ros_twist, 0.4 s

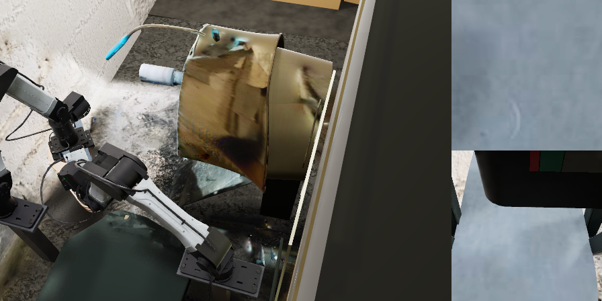R 236 229 292, 66 62 -42, 68 -73 1, 97. L 265 261 298, 4 4 -100, 66 -75 -1, 82. Camera -325 -416 1410, 55 16 -82, 28 -96 0

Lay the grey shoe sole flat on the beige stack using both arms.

right_twist: {linear: {x: -0.049, y: -0.072, z: 0.026}, angular: {x: -0.14, y: 0.11, z: 0.09}}
right_gripper: {position: 0.098}
left_twist: {linear: {x: -0.002, y: 0.021, z: -0.026}, angular: {x: 0.00, y: 0.01, z: 0.03}}
left_gripper: {position: 0.042}
